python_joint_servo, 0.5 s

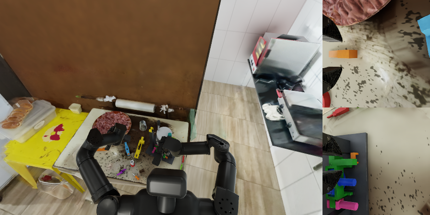R joints -88 -23 101 -110 22 24 82, 426 2 109, 24 -7 -97, 39 92 3, 25. L joints 73 139 39 -86 15 49 -60, 488 475 64, -6 50 -86, -99 -10 1, 44. Camera -121 26 1207, 68 1 -73, 4 -100 2
right.servo_j([-1.528, -0.400, 1.768, -1.926, 0.391, 0.427, 1.435])
right.gripper.move(0.025)
left.servo_j([1.278, 2.421, 0.678, -1.504, 0.259, 0.858, -1.047])
left.gripper.move(0.044)

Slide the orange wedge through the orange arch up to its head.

left.servo_j([1.297, 2.422, 0.684, -1.489, 0.260, 0.852, -1.036])
